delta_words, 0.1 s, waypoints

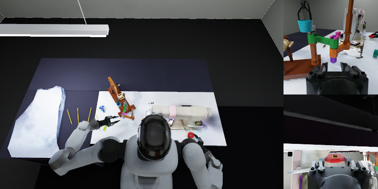R 429 1399 386, -45 25 86, -89 -2 -46, 54. L -209 1325 515, 87 30 39, 40 1 -92, 37. Camera 1427, 0 87 50, 100 0 0

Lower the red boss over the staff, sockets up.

R left 25 up 60 away 1 tipnear 8 ccw 2 tipleft 3 close 41 L right 0 tipaway 0 open 1
